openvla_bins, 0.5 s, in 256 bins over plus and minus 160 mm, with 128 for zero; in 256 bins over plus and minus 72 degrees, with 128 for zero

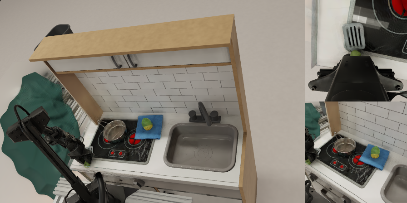R -253 225 1096, 32 61 72, 94 -16 -29, 22. Camera 913, -32 -62 -72

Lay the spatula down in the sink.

118 108 108 128 128 128 0
